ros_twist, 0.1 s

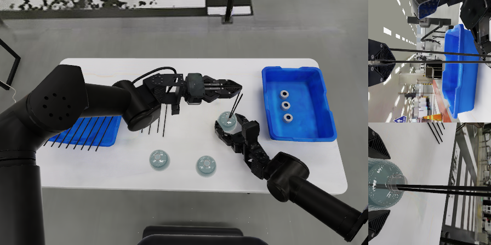R 524 -131 22, 84 35 -41, 38 -92 0, 80. L 521 -133 252, 12 -97 -19, 99 13 -2, 3. Camera 151 -1 856, 39 4 -92, 3 -100 -3

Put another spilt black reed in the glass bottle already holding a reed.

right_twist: {linear: {x: 0.000, y: 0.000, z: 0.000}, angular: {x: 0.00, y: 0.00, z: 0.00}}
right_gripper: {position: 0.060}
left_twist: {linear: {x: -0.001, y: 0.005, z: -0.014}, angular: {x: 0.00, y: 0.00, z: 0.00}}
left_gripper: {position: 0.000}
